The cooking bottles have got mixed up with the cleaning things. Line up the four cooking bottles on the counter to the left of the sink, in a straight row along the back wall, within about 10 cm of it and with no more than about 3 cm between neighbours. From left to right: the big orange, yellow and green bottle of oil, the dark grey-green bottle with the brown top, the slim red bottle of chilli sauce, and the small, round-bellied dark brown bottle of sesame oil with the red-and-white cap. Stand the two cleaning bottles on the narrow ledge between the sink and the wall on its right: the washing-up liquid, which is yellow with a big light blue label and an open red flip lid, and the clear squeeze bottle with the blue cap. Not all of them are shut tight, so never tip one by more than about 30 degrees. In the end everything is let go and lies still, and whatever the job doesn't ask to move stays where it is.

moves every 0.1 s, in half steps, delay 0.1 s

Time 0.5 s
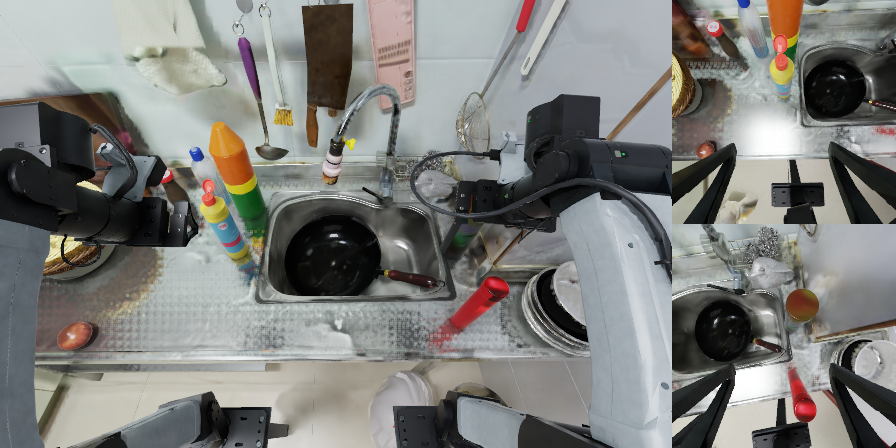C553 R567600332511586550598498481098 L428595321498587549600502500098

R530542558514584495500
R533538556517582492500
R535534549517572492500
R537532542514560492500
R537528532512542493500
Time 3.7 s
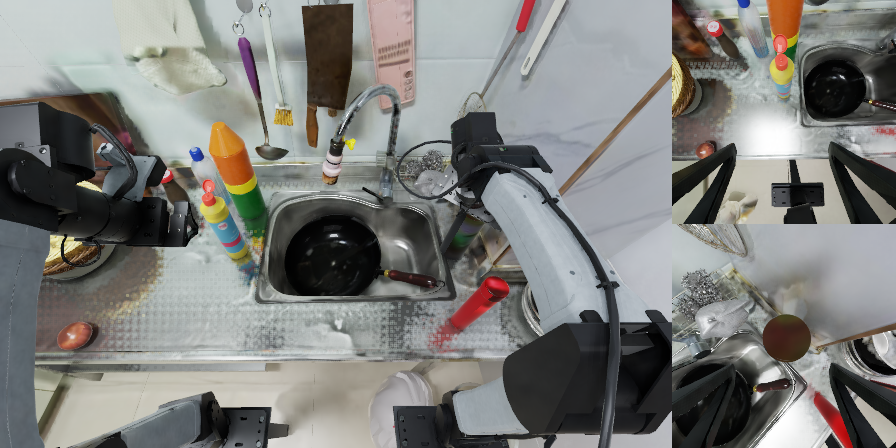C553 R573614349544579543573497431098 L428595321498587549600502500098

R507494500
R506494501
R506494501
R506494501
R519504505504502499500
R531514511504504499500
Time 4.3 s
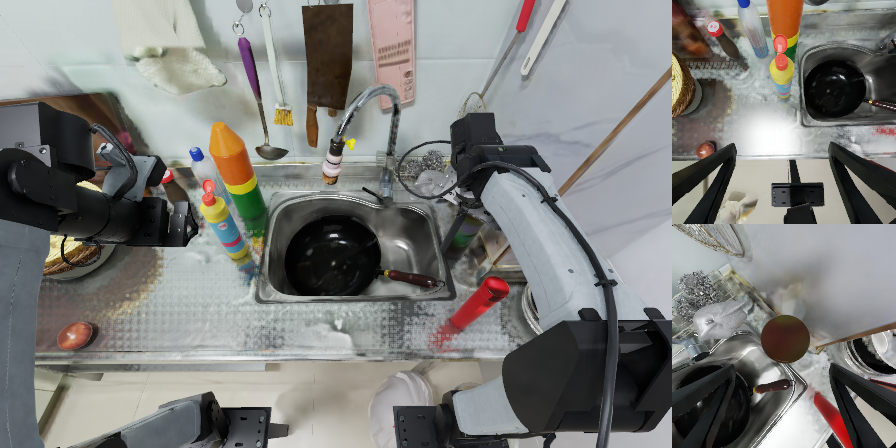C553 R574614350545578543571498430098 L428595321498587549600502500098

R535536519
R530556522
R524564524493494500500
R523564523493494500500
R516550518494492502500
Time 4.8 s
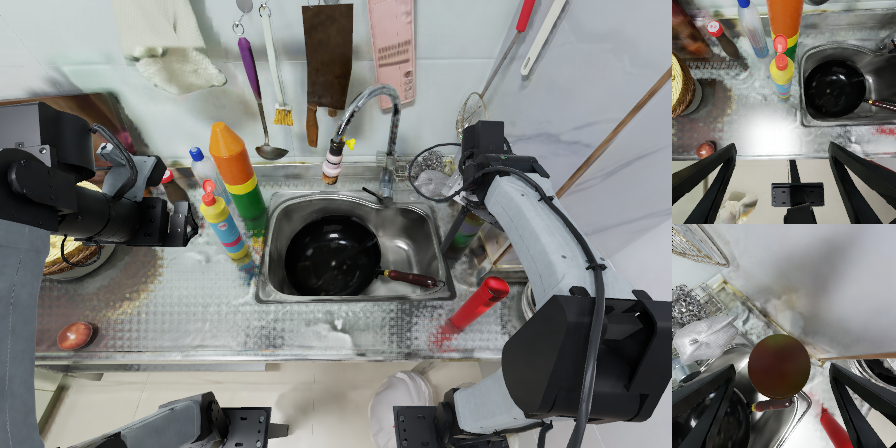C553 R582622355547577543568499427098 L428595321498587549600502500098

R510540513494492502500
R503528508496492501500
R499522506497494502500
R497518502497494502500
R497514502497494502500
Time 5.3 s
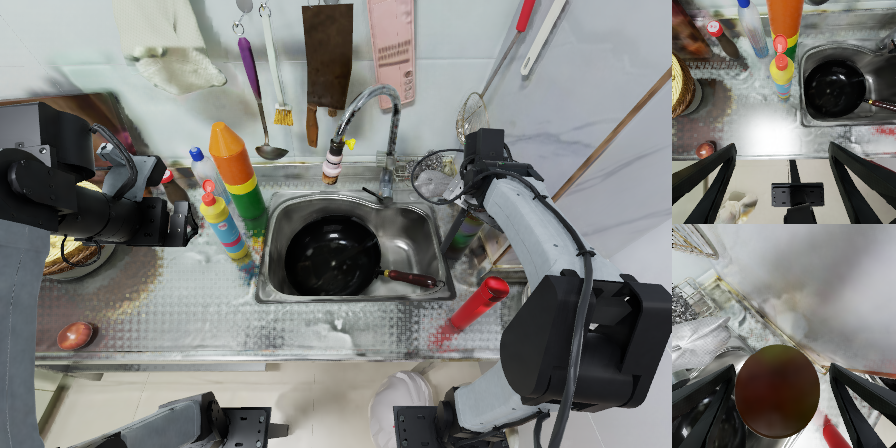C553 R584626357547577543569499427098 L428595321498587548600502500098

R493514500496494501460
R490514500496492501460
R492512499496492501469
R493512498496494501477
R493512498496494501477
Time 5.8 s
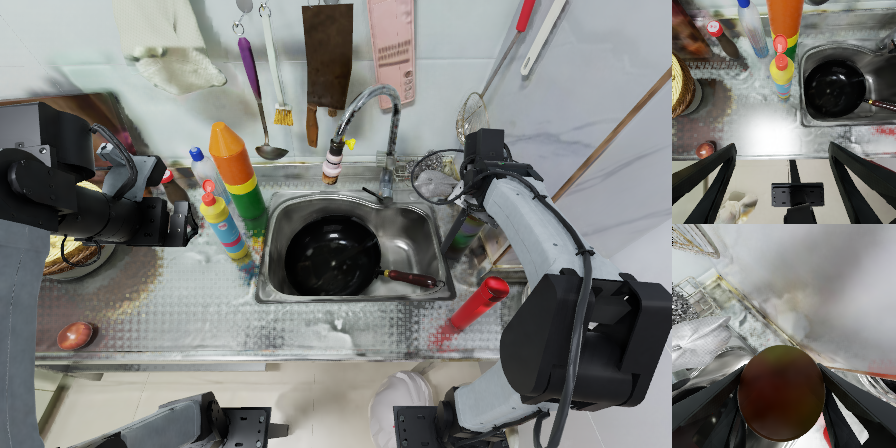C553 R584626357546577543569499428069 L428595321498587548600502500098

R493512498496494501477
R493512498496494501490
R493512498496494501490
R493512498496494501490
R493512498496494501490
R493512498
R493512498
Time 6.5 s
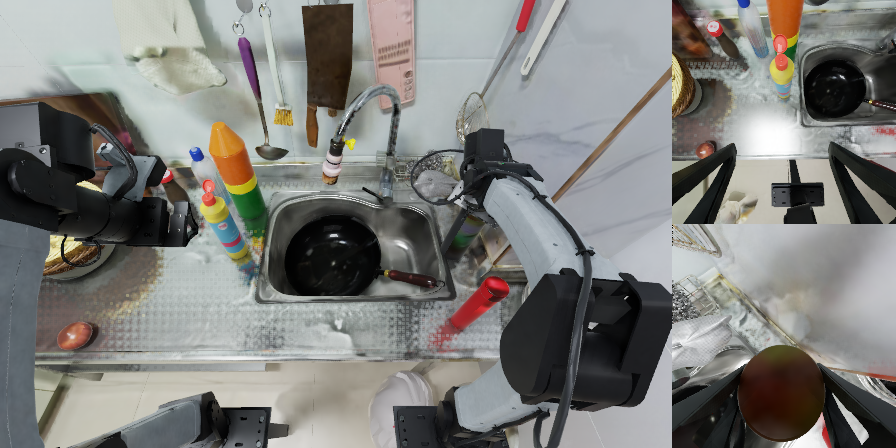C553 R584626357546577543570498429069 L428595321498587548600502500098

R492478506507496500490
R491444515518496497490
R492398516525498496490
R495352516532498496490
R493314498538496496490
R495284486546496495490
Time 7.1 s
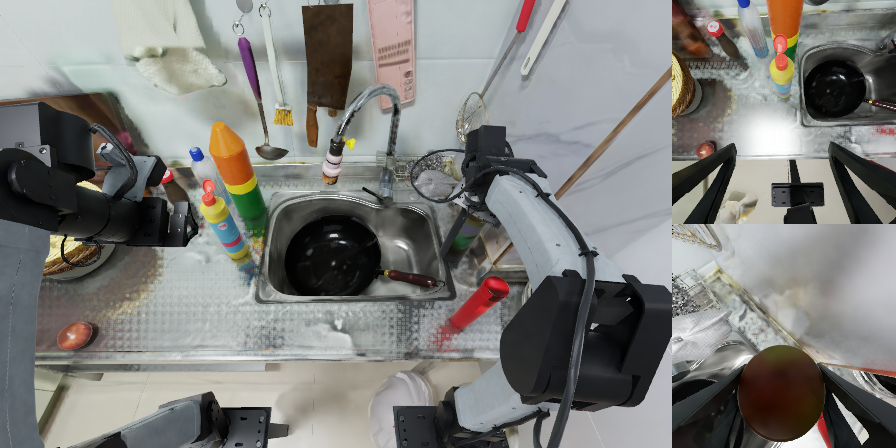C553 R583622356544579543572498431069 L428595321498587548600502500098

R496322440539492492490
R497364398533488490490
R507396381530480487490
R521424380523476484490
R538438405521472484490
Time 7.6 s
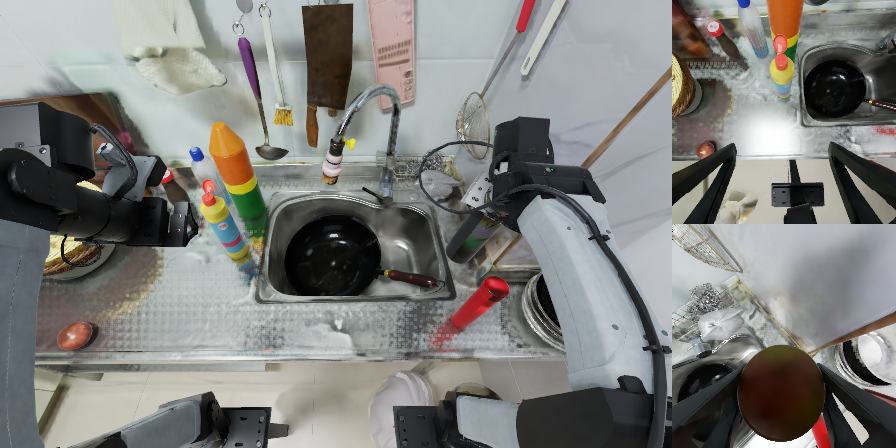C553 R582609338539576552578503438069 L428595321498587548600502500098

R541440425521468481490
R531460458522470483490
R515480481521474484490
R500492500519480488490
R495496506518486491490
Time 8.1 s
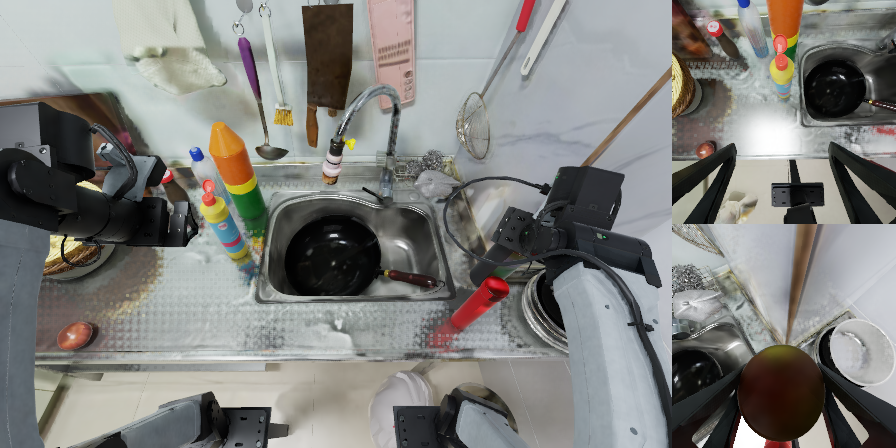C553 R590616327536574557585499448069 L428595321498587548600502500098

R496484508519490493490
R500474507521494491490
R502468503518498494490
R501466502515500493490
R504484502506502498490
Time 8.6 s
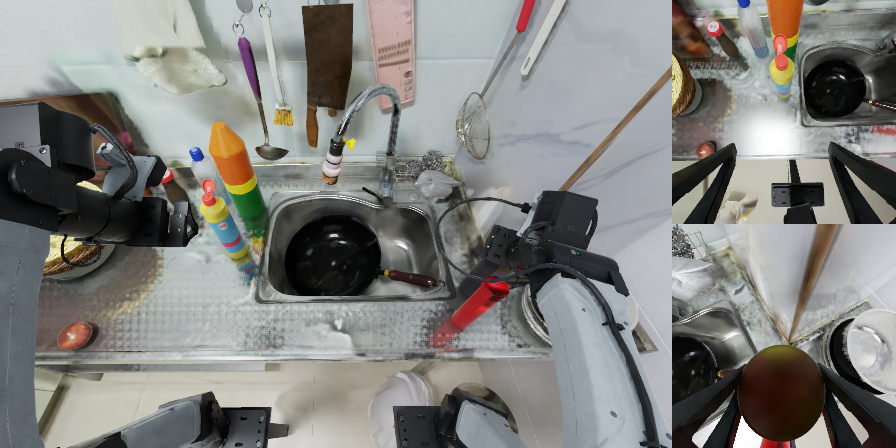C553 R589626326532577555587499451069 L428595321498587548600502500098

R507506502497504502490
R507502502
R507500502
R507500502
R507500502
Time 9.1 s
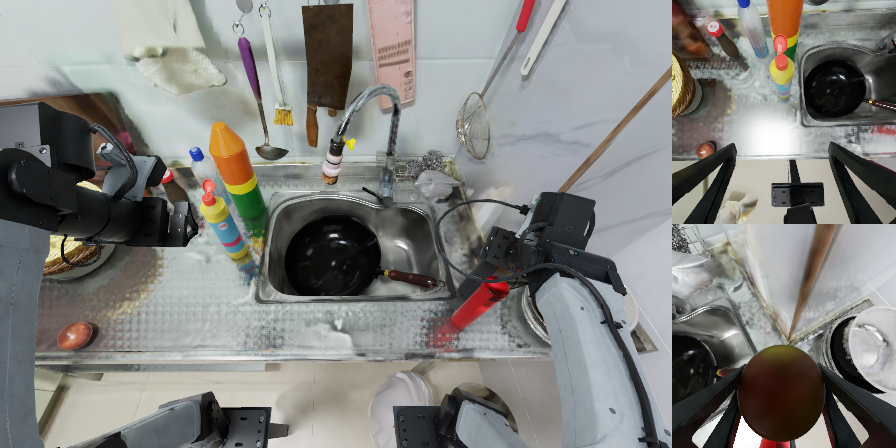C553 R589626326532577555587499451069 L428595321498587548600502500098

R507500502
R506500501
R506500501
R506500501
R503482508506502501490 L483516511508502497500
R501464514512500499490 L469534522514506495500
R501466514512500499529 L447558539522512496500
R501466514512500499529 L441568548529520495500
R492420499519498495521 L438584558531526494500
R482372483525498493500 L444598561528530491500
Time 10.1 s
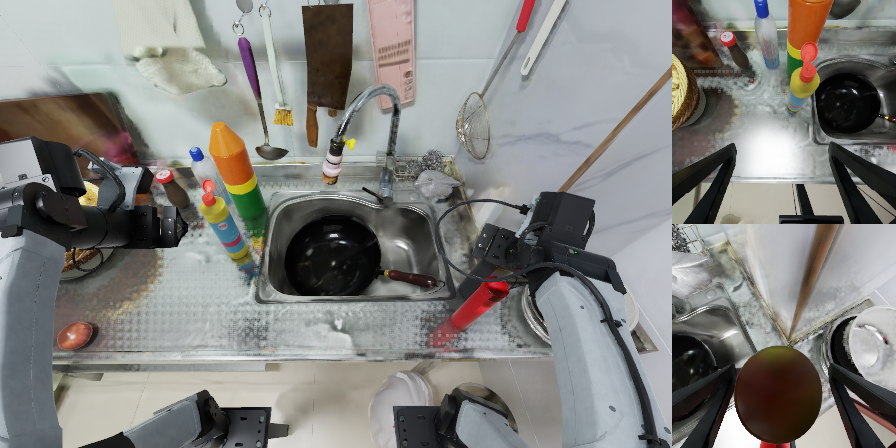C553 R589626326532578554587499451097 L413609331498579561600501501098

R471338456527500492500 L454592565533530490500
R468326439528502491500 L462588562534530489500
R486350417524510492500 L474570561536528488500
R506372407519518493500 L481560560537526486500
R523386396517528492500 L489552561536522485500
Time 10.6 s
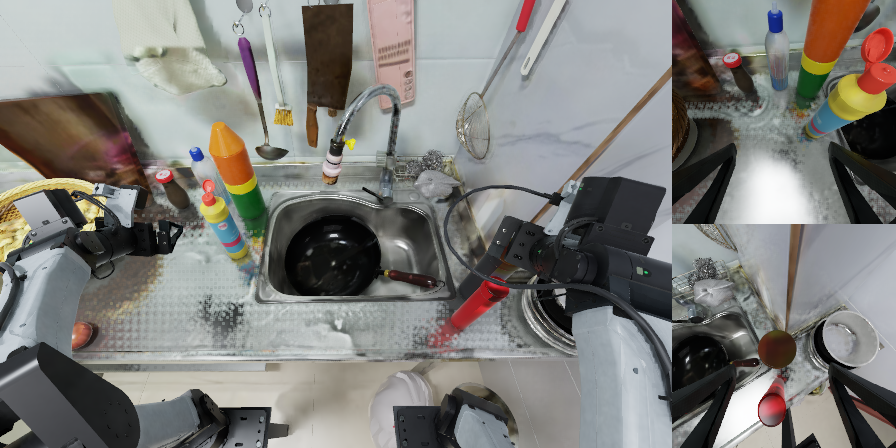C553 R586602311536574557585499447097 L400626347507561579599501490098

R531390393517532489500 L492550559533520484500
R529396400517534487500 L501544560531518481500
R524404406516534485500 L506542561528518481500
R517422424513528487500 L512536564528516481500
R512436437511524489500 L514530567528516481500
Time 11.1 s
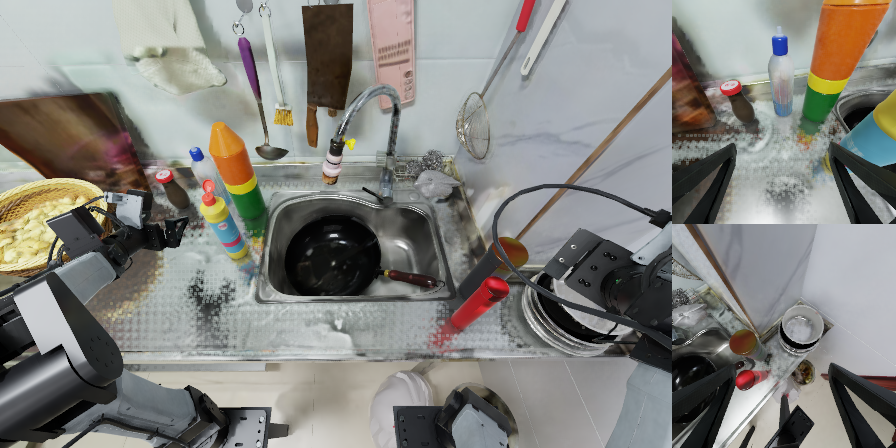C553 R593586290555569548567499426097 L394635362516538591598503482098

R502452463510512490500 L514524570528514481500
R495466484510504493500 L516520573528514481500
R490474493508498494500 L515516579528514481500
R488474494508498494500 L512512584528512481500
R488474494508498494500 L512506587525510483500
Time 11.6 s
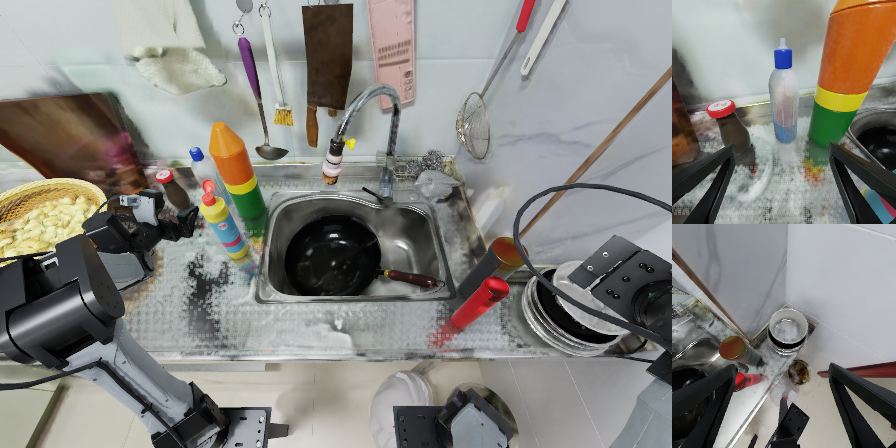C553 R595583286559567545562499421097 L395641377523514596597502477098

R489474496508498494500 L513506586522508483500
R489474496508498494500 L515498575516506488500
R489474496508498494500 L512492564511504491500
R489474496508498494500 L503484543508502497500
R489474496508498494500 L496478528507500500500
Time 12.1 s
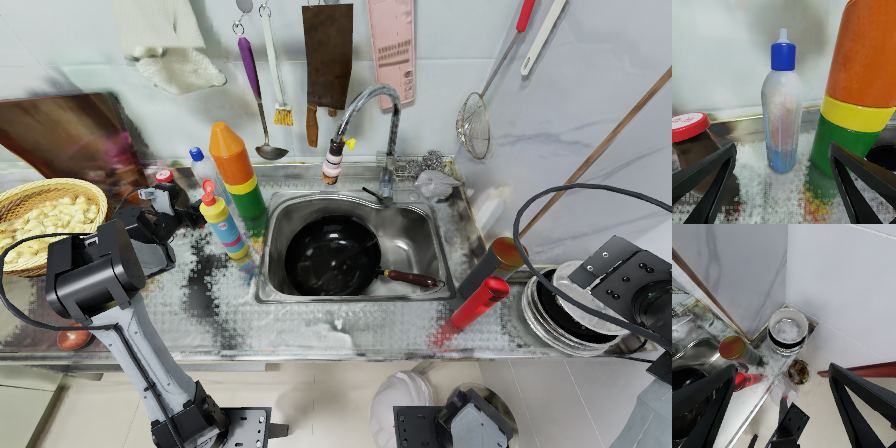C553 R595583286559567545562499421097 L399644389528505596596497472098

R489480496506498495500 L494482515506498501500
R490486497 L494486512
R494494499 L494486512
L496486511
L497486512505500504500
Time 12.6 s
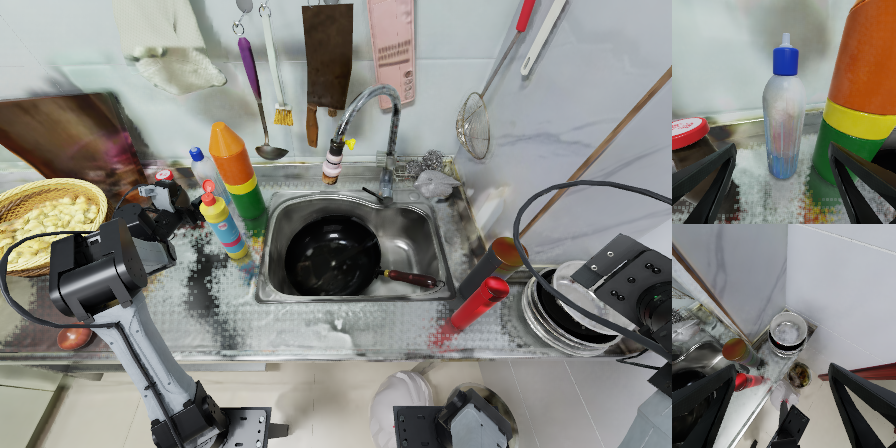C553 R594580285560564547562499421097 L398643391528504596596496473098

L497488512505500504500
L497486512505500504500
L497486512
L497486512
L497486512
L497486512
L497490510
L499496506
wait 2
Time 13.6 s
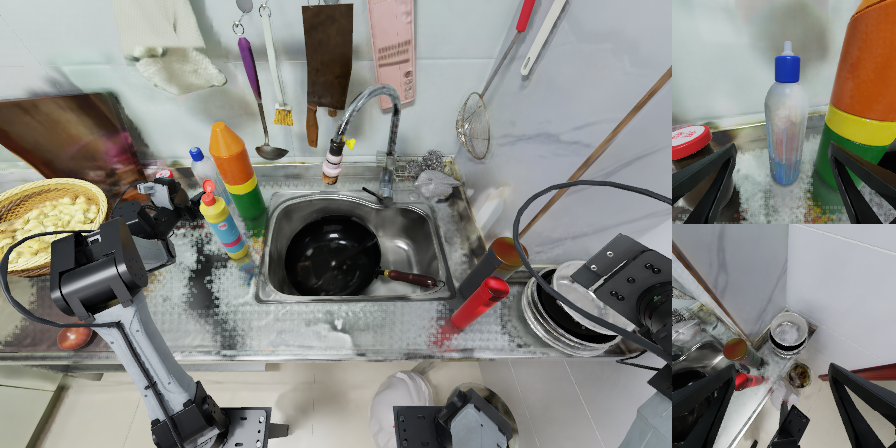C553 R594580285560564547562499421097 L398642392528502596596498473098

hold
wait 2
L510498513
L520496525
L525498546
L524504557
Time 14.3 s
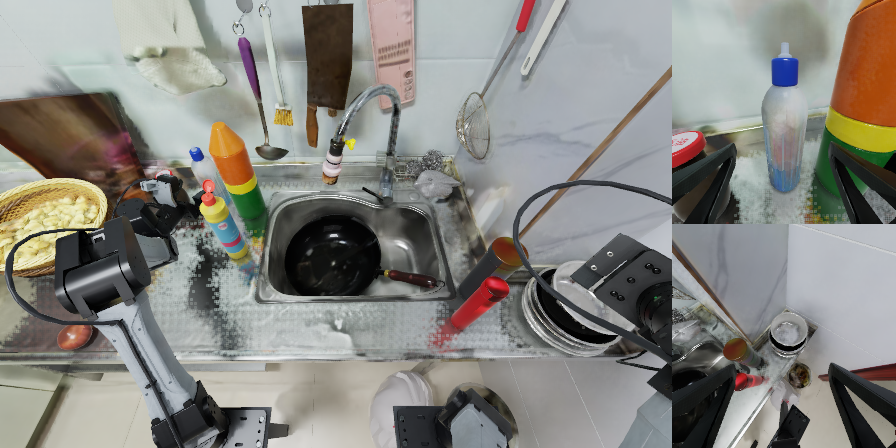C553 R594580285560564547562499421097 L401641396529501596596499472098

L517506558
L510508553
L505504542
L502502532
L499504518
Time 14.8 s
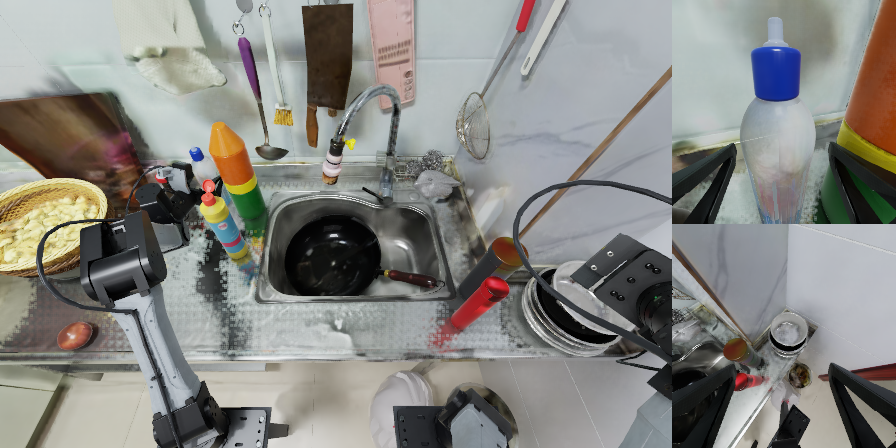C553 R594580285560564547562500421097 L404641407529501596596499471098

L499504511
L496506505
L497506502
L498506501499500498460
L499506498499500498460
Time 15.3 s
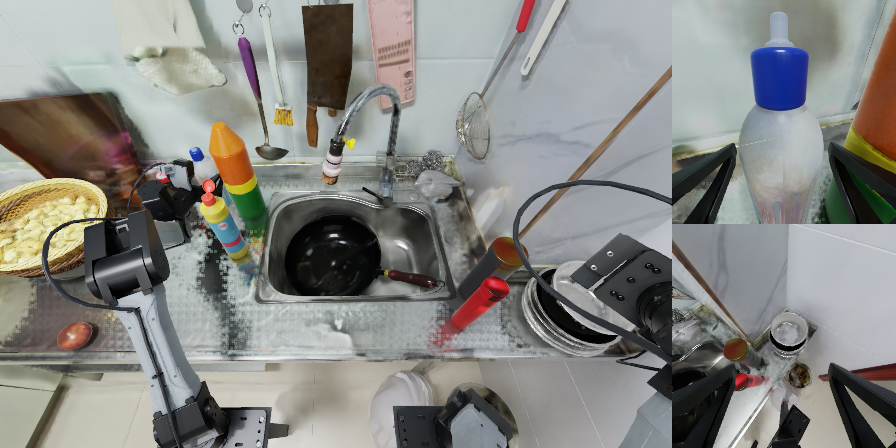C553 R594580285560564547562500421097 L404641408528501596596499472077

L499506498496500498467
L499506498496500498481
L499506498499500498481
L499506498499500498481
L499506498
L499506498
L499506498
L499506498
L499506498
L499506498
L499506498
L499506498
L499506498
L499506498
L500506500
L502506499
L500504500
L500506500
L500506500
L500504500
L500506500
L500504500
L500506500
L500506500
L500504500
L501450492503500500490
L501394484510502503490
L496378455510504503490
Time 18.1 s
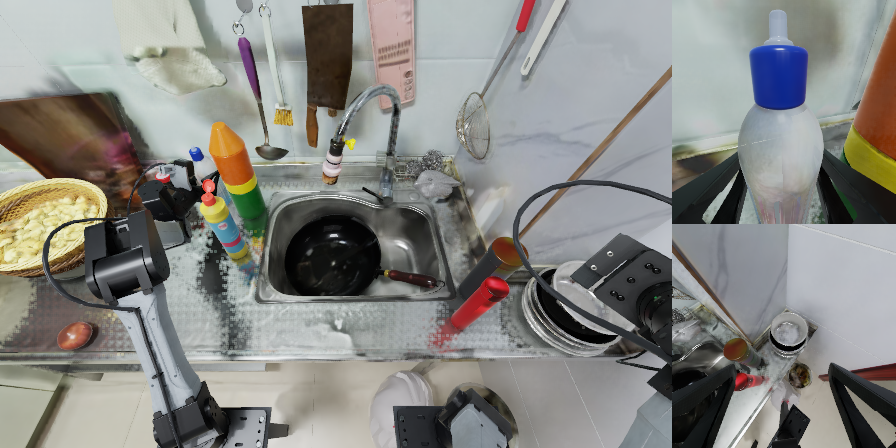C553 R594580285560564547562500421097 L404641408528503596596498472063

L491366426514506505490
L484364384516508508490
L476376352516510508490
L483398331515512509490
L496418324512516509490
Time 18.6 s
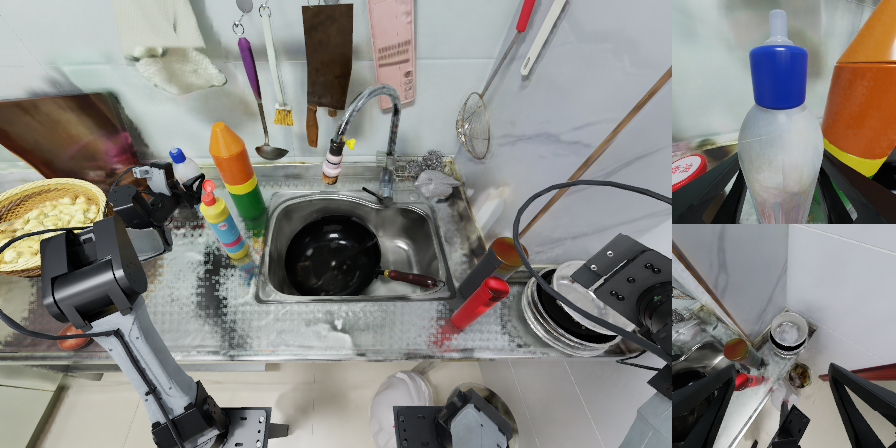C553 R594580285560564547562500421097 L399628387528501596596497472063

L516436324509522508490
L527446322506524508490
L552458326506528508490
L572466328507530510490
L605478345507534510490
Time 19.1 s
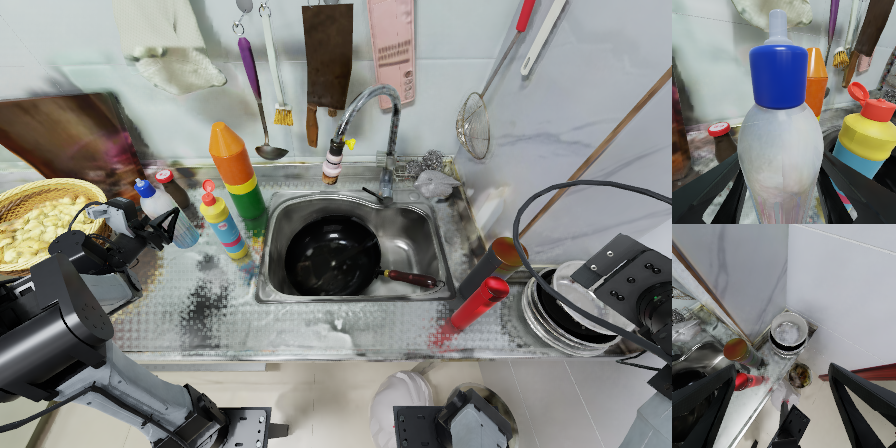C553 R594580285560564547562500421097 L401624353536500593593497464063

L629490360506534508490
L655494396505534506490
L665498423506532505490
L673494455508528507490
L671496476505524504490
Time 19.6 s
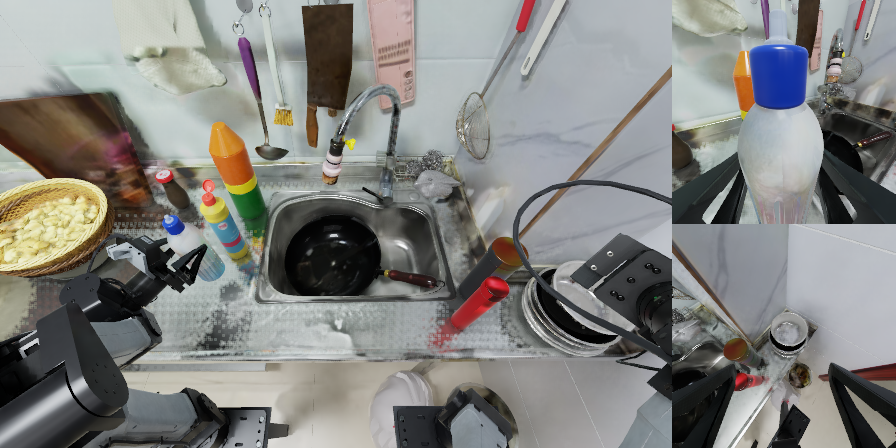C553 R594580285560564547562500421097 L431625334556499583583499444063

L658490499508516504490
L647488513510508503490
L640486534510500503490
L633480549511496501490
L631476558511494501490
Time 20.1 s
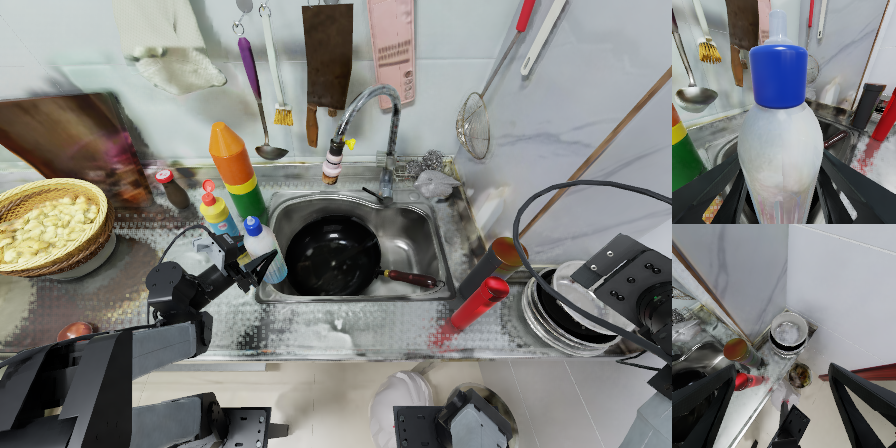C553 R594580285560564547562500421097 L470627335572500569569496428063

L627464566514490499490
L630456564517490499490
L632458563514490499490
L633454564514492499490
L636452562513492497490
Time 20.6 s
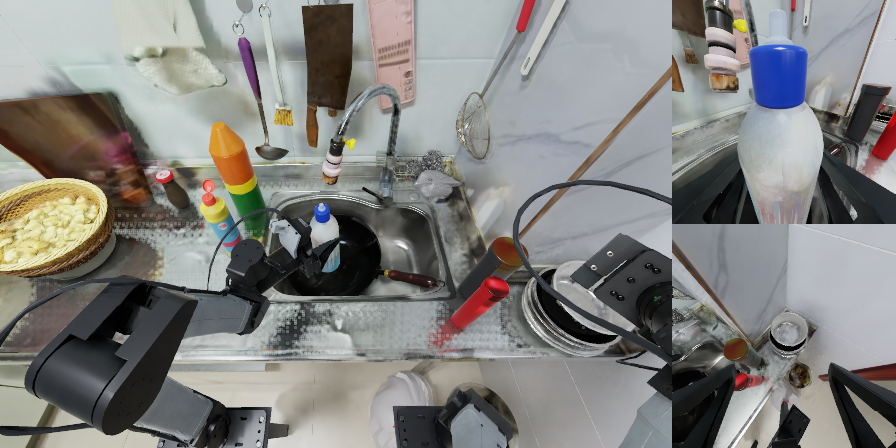C553 R594580285560564547562500421097 L502628345576502565565497424063

L638450561515494496490
L640448556515494496490
L640448556514494495490
L642446552514496495490
L643444551514496495490
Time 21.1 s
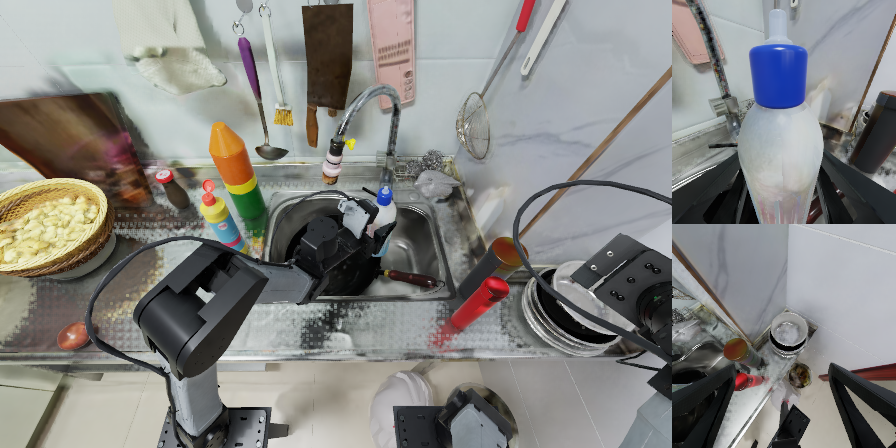C553 R594580285560564547562500421097 L535628356577502563563497423063

L643444551514496495490
L641442548514496492490
L637442546514496492490
L625444540514496492490
L615444538514496492490
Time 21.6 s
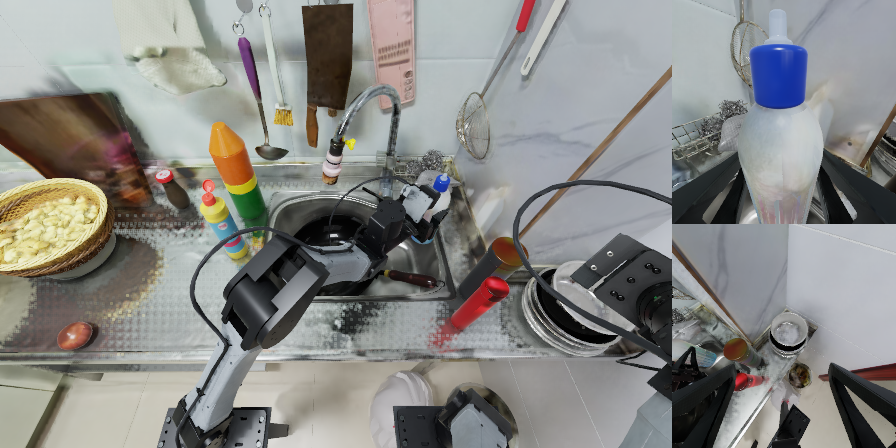C553 R594580285560564547562500421097 L567629365578503562562498422063

L601448533514496492490
L589450530514496492490
L567458521514496492490
L551464517514496492490
L530474512512496493490
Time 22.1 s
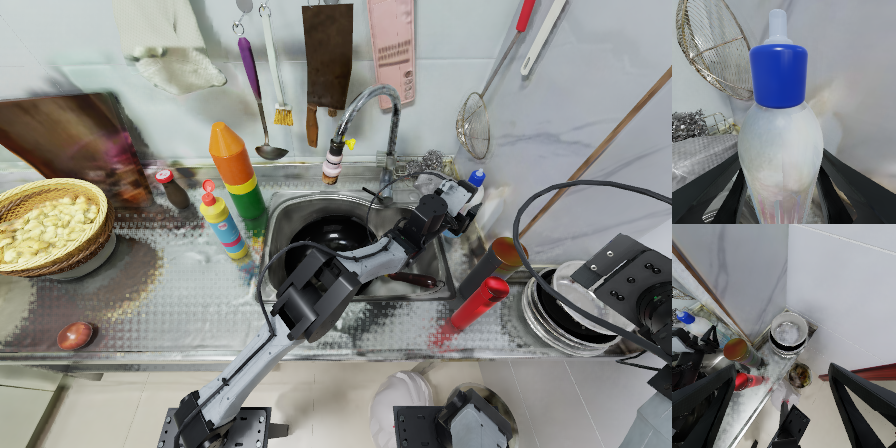C553 R594580285560564547562500421097 L586633371578501562562498422063

L517480509514496492490
L508484504511498494490
L504486502511498494490
L503478500509500495490
L503478500509500498490
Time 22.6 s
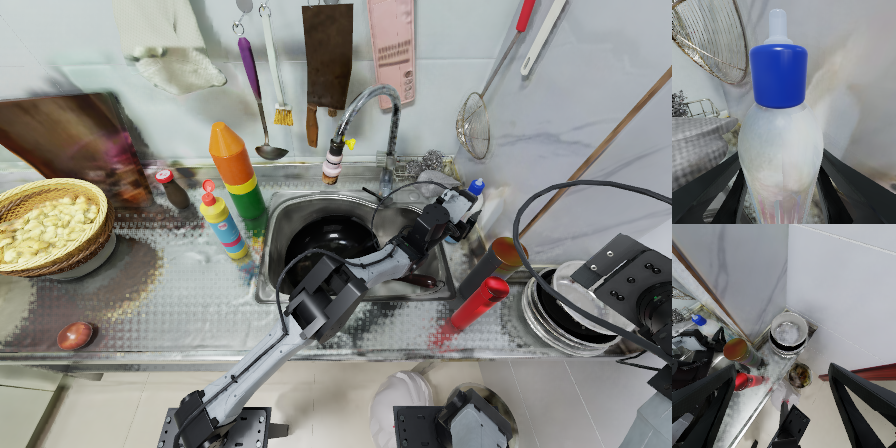C553 R594580285560564547562500421097 L588641372578501563563498422063

L503494500504498502490
L501508502502498503490
L501508502
L503506500
L500506500
L500506500
L502508499
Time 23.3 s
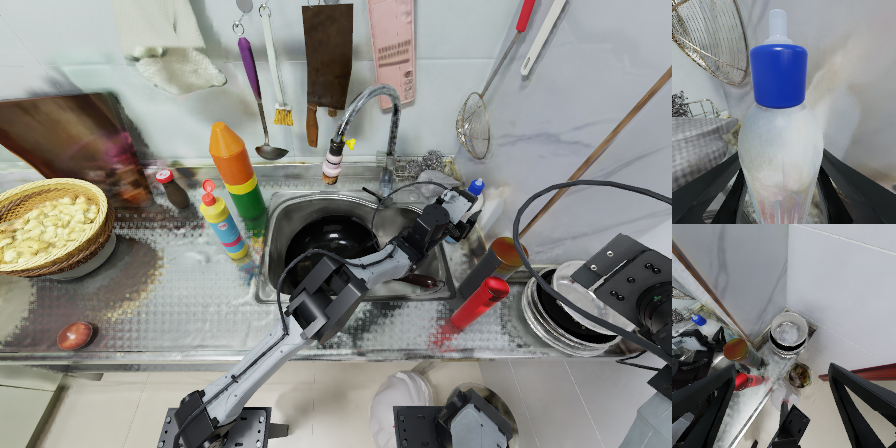C553 R594580285560564547562500421097 L588641372577501563563498423063

L502508499
L502508499
L500506500
L500508500
L500508500
L500508500
L500506500
L500506500
L500506500
L500506500
L500506500
L498506501
L498506501
L500506503
L498506501
L500506503
L498506501
L498506501
L498506501
L498506501
L500484500502500499490
L502464499504502495490
L502464499505502496522
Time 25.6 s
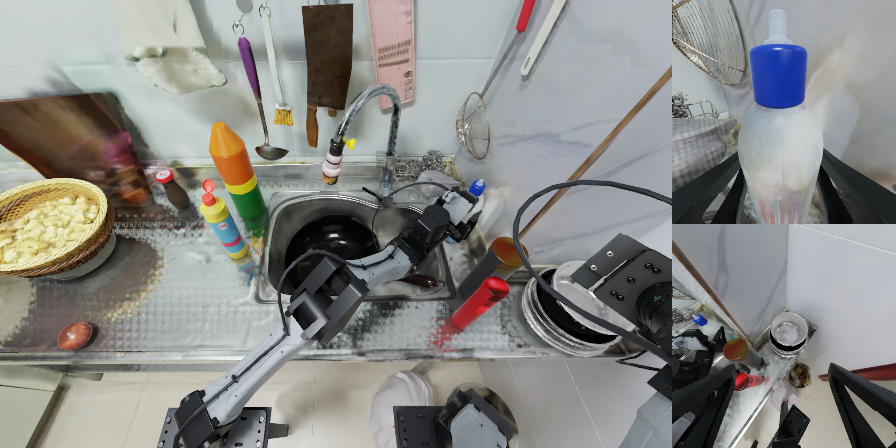C553 R594580285560564547562500421097 L588641372577501564564500423063

L502466499505502496522
L502466499504502495516
L502466499504502495500
L502466499504502495500
L502466499504502495500
L490438490507502492500
L479412479509502488500
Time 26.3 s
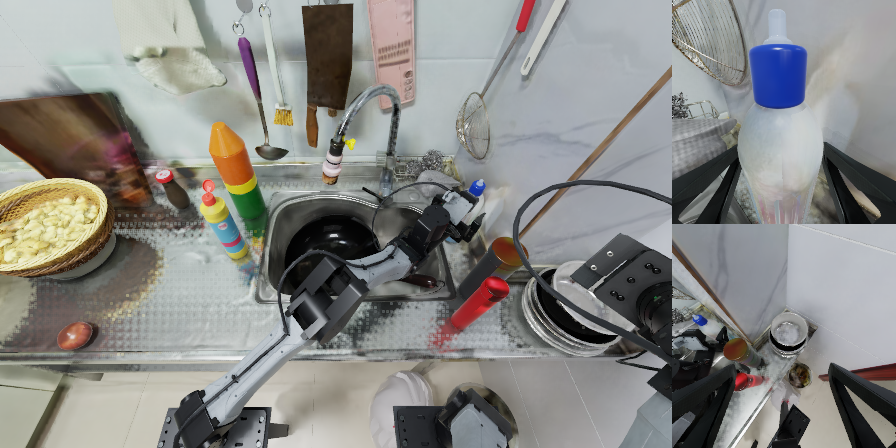C553 R594580285560564547562500421097 L588640372577500564564500423084

L458418462508502491500
L444408450508502491500
L433400430507506492494
L428406417504508495494
L427418395502514499500
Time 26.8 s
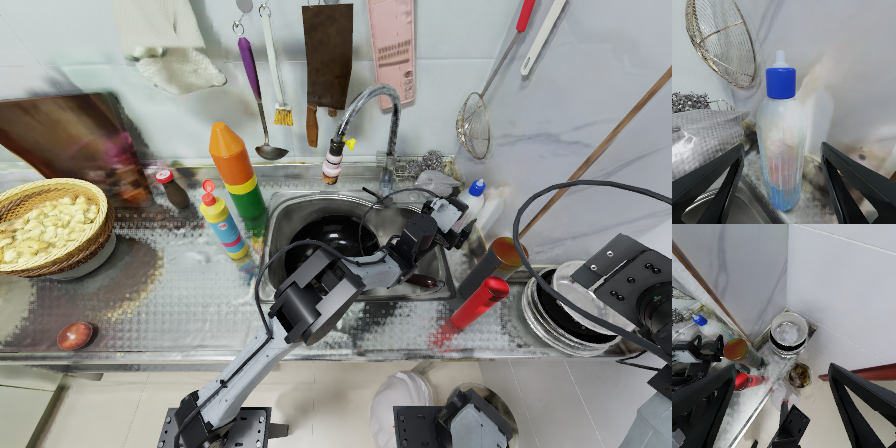C553 R594580285560564547562500421097 L578638364577499564564500423080

L426428378500520503500
L426440358498526507500
L424448349496528508500
L429454340498530507500
L436460335498530507500
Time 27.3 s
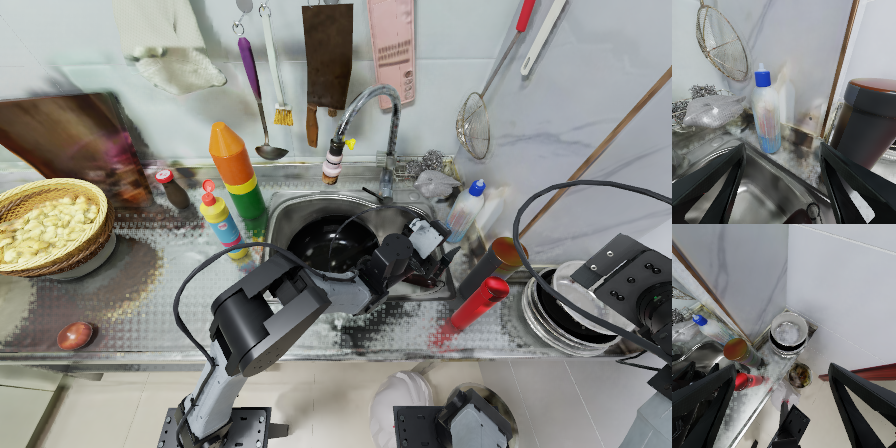C553 R594580285560564547562500421097 L560634337584510554554500416078

L459466332498528507500
L479470335498524507500
L505474362498520504500
L518480393498512501500
L526492445498504501500
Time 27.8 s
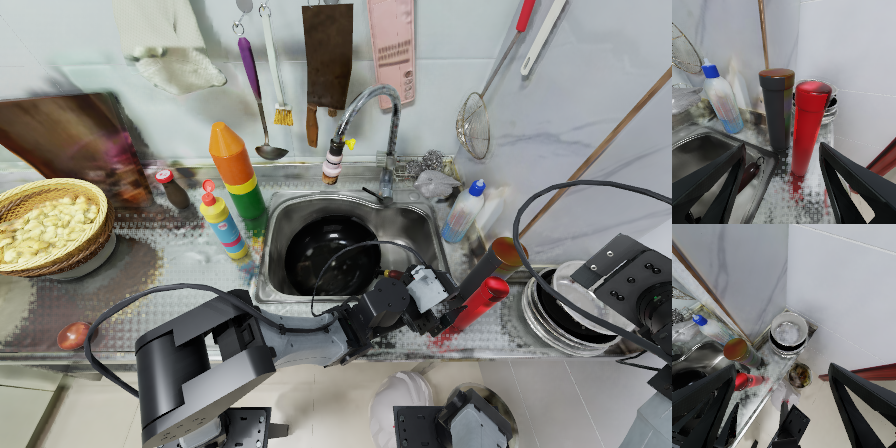C553 R594580285560564547562500421097 L560632305591517538538500408078

L527500479498498501500
L518494501
L510488507
L504480505
L502476503
